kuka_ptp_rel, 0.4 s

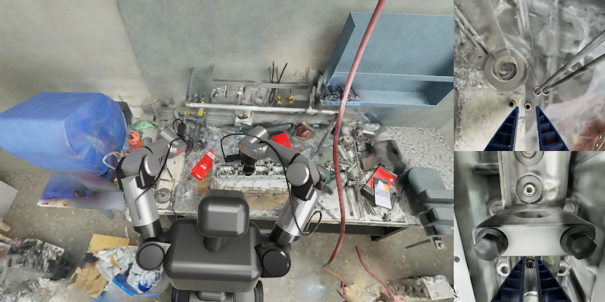R joints 49 -166 -64 -89 52 -70 45, 409 -131 108, 0 1 -100, 100 4 0, 12. L joints 49 172 34 -84 -54 -25 -131, 566 217 59, 50 2 -87, 3 -100 0, 20. Camera -169 -48 1207, 53 2 -85, 5 -100 1

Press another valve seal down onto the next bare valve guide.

R: PTP_REL {A1 0.51, A2 -0.23, A3 0.18, A4 -0.12, A5 0.30, A6 0.70, A7 0.15}
R: GRIP(0.0)
L: GRIP(20.3)
